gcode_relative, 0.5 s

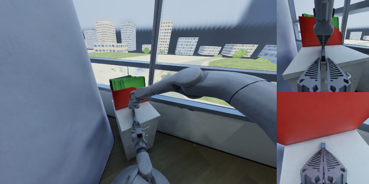R 666 76 30, 53 10 -84, 18 -98 0, 0. L 498 45 14, 96 18 -20, 18 -98 0, 26. Base. Camera 50 25 638, 84 0 -54, 0 -100 1

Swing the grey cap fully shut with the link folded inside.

T1 G91 G1 X21.1 Y1.5 Z18.9 A0.0 B-1.4 C-0.5 S34.0
T2 G91 G1 X0.0 Y0.0 Z0.0 A0.0 B0.0 C0.0 S15.5
